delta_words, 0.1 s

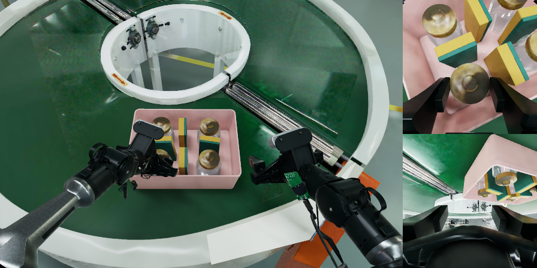R 167 561 346, -29 61 74, -93 0 -37, 69. L -105 663 391, 24 81 54, 91 0 -41, 57. Camera 756, 2 81 58, 100 -2 0

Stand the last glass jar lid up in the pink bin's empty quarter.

R right 0 tipaway 0 open 2 L down 2 ccw 1 close 3
